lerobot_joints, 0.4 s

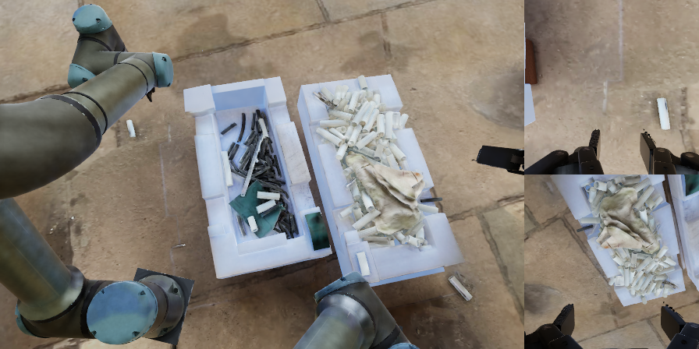R joints 44 -127 110 -95 -70 -41, 374 -339 594, 48 1 -88, 1 100 2, 88. L joints 99 -62 99 -128 -91 -12, 585 508 213, 0 0 -100, -37 93 0, 44. Camera 107 15 1056, 33 7 -94, 20 -98 0
{"right_j1.pos": 44.3, "right_j2.pos": -127.1, "right_j3.pos": 110.3, "right_j4.pos": -94.6, "right_j5.pos": -69.7, "right_j6.pos": -40.5, "right_grip.pos": 100, "left_j1.pos": 99.5, "left_j2.pos": -61.8, "left_j3.pos": 98.9, "left_j4.pos": -127.7, "left_j5.pos": -90.5, "left_j6.pos": -11.7, "left_grip.pos": 50}

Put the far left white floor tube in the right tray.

{"right_j1.pos": 44.3, "right_j2.pos": -127.1, "right_j3.pos": 110.3, "right_j4.pos": -94.6, "right_j5.pos": -69.7, "right_j6.pos": -40.5, "right_grip.pos": 100, "left_j1.pos": 106.8, "left_j2.pos": -50.2, "left_j3.pos": 98.2, "left_j4.pos": -138.6, "left_j5.pos": -90.5, "left_j6.pos": -11.0, "left_grip.pos": 50}
